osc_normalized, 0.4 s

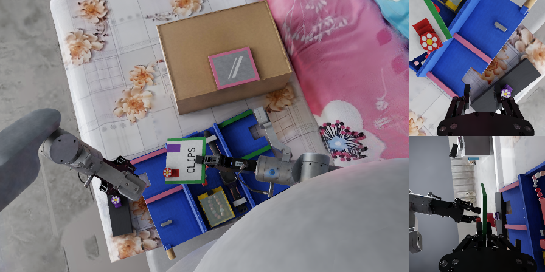R 304 2 150, 47 85 -26, -9 -25 -97, 5. L 313 182 121, -27 -31 -91, -67 74 -5, 35. Camera 130 51 1026, 25 -8 -96, -31 -95 0

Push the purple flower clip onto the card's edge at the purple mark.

[0.000, 0.000, 0.000, 0.000, 0.000, 0.000, 1.00, -0.056, 0.188, -0.056, 0.085, -0.120, -0.630, -0.04]
